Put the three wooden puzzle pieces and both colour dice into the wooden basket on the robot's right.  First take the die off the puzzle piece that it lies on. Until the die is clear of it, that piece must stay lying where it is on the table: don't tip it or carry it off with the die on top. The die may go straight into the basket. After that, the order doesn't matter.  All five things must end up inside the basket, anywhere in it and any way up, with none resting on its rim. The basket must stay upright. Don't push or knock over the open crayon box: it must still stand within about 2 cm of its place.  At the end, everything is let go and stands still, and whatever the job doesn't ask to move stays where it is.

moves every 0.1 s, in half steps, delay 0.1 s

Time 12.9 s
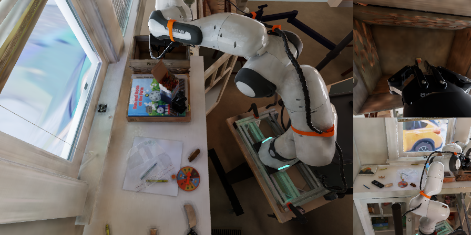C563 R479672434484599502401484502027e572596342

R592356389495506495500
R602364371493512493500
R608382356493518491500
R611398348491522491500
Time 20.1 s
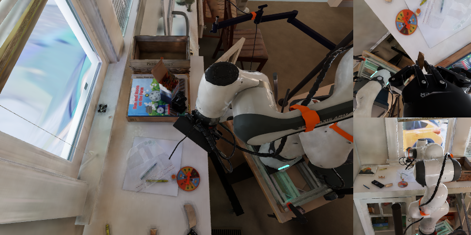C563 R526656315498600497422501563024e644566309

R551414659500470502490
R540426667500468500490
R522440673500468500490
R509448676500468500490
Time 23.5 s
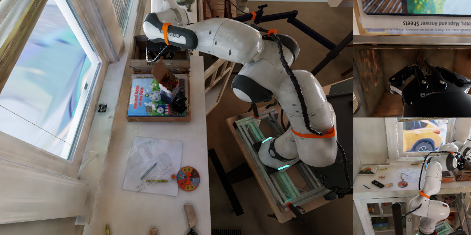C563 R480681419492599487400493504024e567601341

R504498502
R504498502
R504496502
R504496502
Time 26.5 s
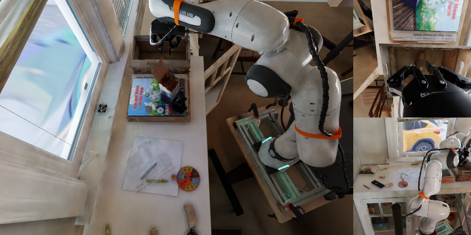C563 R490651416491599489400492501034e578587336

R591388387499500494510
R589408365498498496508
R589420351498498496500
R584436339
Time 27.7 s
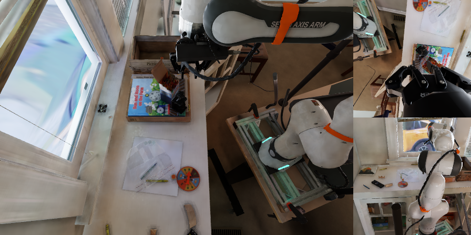C563 R511625350497600493401496491044e626565316

R484542347504502500500
R477548352504502498500
R471552356504502498500
R465558359504502498500
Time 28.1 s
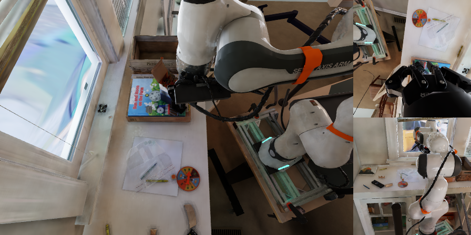C563 R509632320498600497401497486044e630564313

R460562362502502498500
R454574364502502498500
R448582367
R447598373500504496500
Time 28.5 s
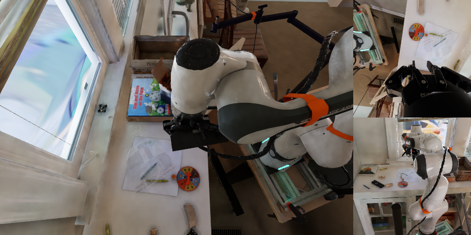C563 R505642297497600500402497483044e626564310

R446608380499504494500
R450618397497506494500
R452624415497506494500
R461614440497508494500
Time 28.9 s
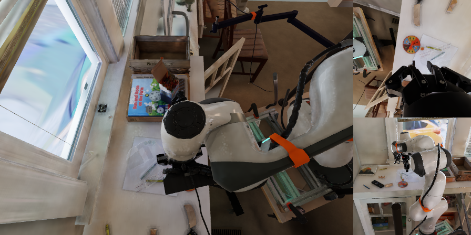C563 R501658279498600502402498480044e617565306

R467600460495508495500
R473572479496510496500
R477550491496510498500
R482528498496510498500
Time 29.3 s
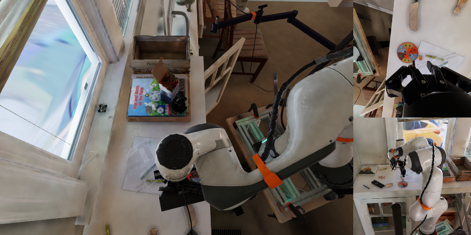C563 R498671274499600502402500479044e609566303

R484514500496510498500
R486506502496510498500
R486506502496510498500
R486506502496510496500
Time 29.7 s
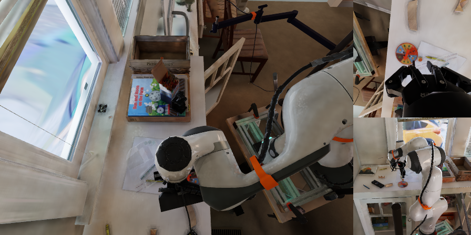C563 R498672274499600502402499479044e608566303

R486506502496510496500
R486506502496508496500
R486504502496506498500
R488500499
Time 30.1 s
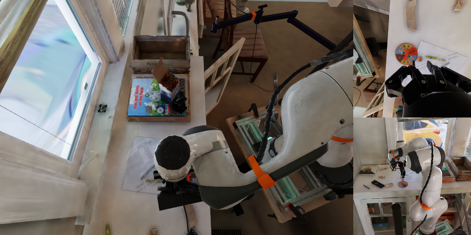C563 R497673274500600501402500482044e608567303

R492498497
R496498496
hold
hold
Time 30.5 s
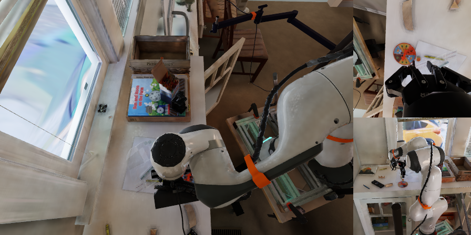C563 R496673274500600500401500484044e606567303

R504498500
R504498502
R504498502
R504498502
R504498502
R504498502
R504498502
R504500504500480498495
R506502503500460498495
R506504503500440500500
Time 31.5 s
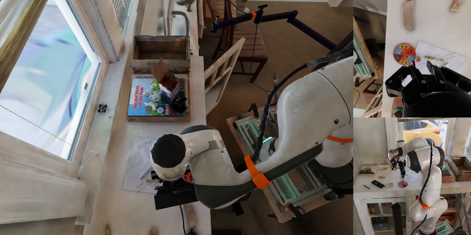C563 R496673274500600500403500477039e606567303

R506506503500430500500
R506508503500424500500
R504510504500422500500
R504512504500422500500
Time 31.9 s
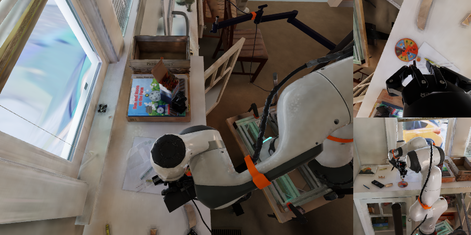C563 R496673274500600500414500449039e606567303

R504512504500422500500
R502512504500422500500
R500514504498420502500
R500514502498420502500
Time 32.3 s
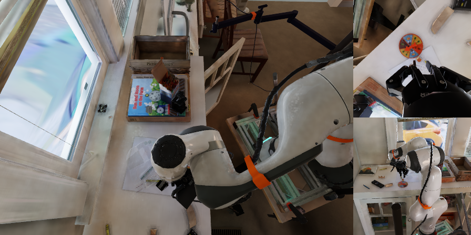C563 R497674274501600501444501417039e606567303

R498514502498420502500
R498514500498422502500
R498514500498422502500
R498516500498422502500
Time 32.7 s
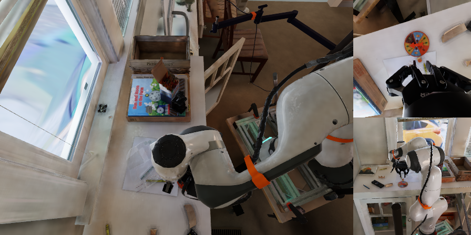C563 R497674274501600501474501403039e606567303

R496516500498422502500
R496522500498434504500
R494526501498446504500
R496538500498464504500
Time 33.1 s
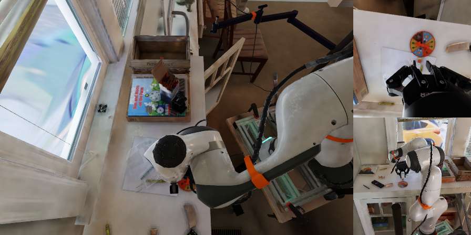C563 R498676274501600501509500400039e606567302

R496548500498478502500
R496546500498488502500
R494540501498492502500
R494526499498494504500
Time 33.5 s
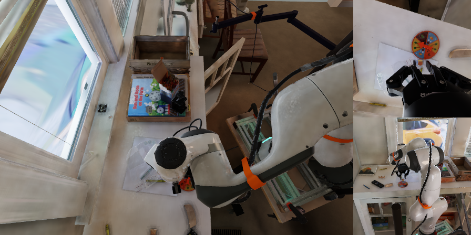C563 R498681274501600501519500402039e604567302

R494516499498494504500
R494508499498494504500
R496506500498496504500
R496506500
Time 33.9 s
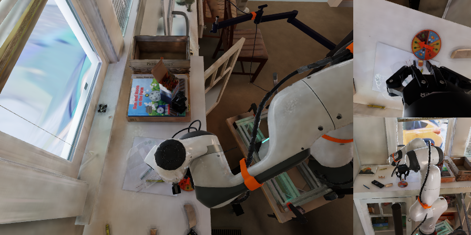C563 R498682274501600500519500402039e603568302

R496506500
R498506500
R500504502
hold
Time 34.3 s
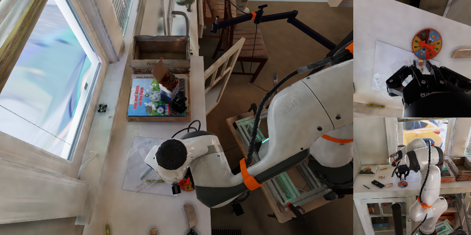C563 R497683274500600500521500402039e603568302

hold
hold
hold
hold
R500498500500500500461
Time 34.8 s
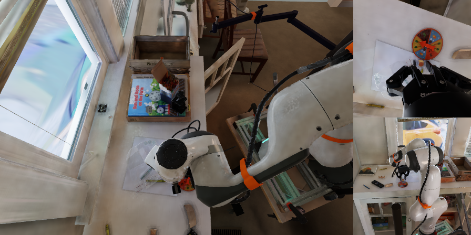C563 R497683274500600500521500402039e603568302

R500498500500500500461
R500498500500500500464
R500498500500500500474
R500498500500500500484
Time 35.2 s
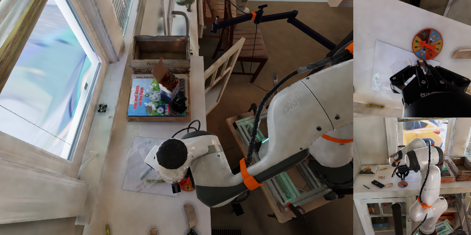C563 R497683274500600500521500402016e604568302

R500498500500500500484
R500484502500500500484
R500470504
R504432520500502500490
R510400535500506498490
R516368565502516498490
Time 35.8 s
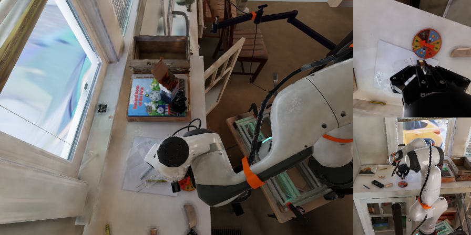C563 R497679275498600499521500402016e606567303

R520350586502526498490
R527350608504538498490
R530358619504546500490
R531372629506552499490
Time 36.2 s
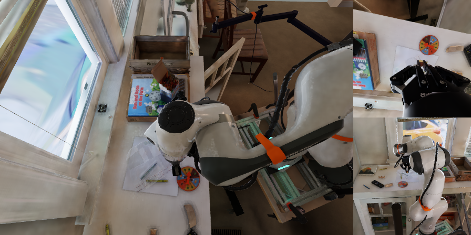C563 R499658287498600498509498400016e616565307

R530384637508554499490
R529398648508558499490
R528406654508560499490
R527418662510564497490
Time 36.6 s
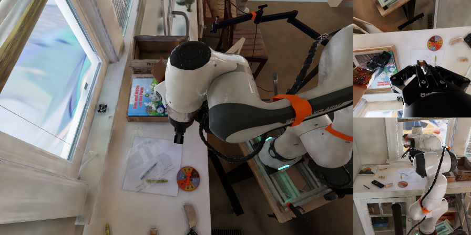C563 R503640307496600498484497401016e626564311

R528424666510566497490
R524434670510568497490
R522442671508568497490
R517454675508568497490
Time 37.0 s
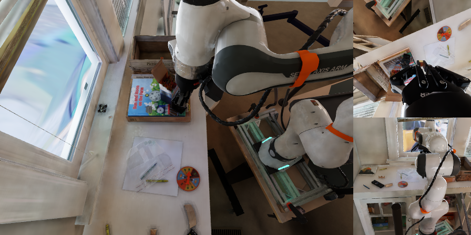C563 R508629331495600499455497411016e630564313

R513464680508570497490
R503480683507570495490
R496496686507570495490
R483514685505568493490
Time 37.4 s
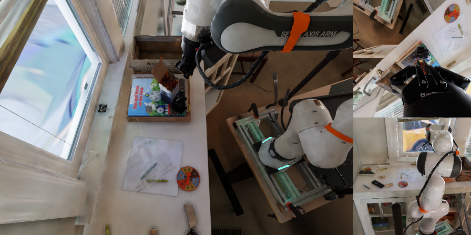C563 R511623361492600501427495432016e627565315

R471526685505568493490
R453542681505566495490
R440554676504566498490
R427570668504562498490
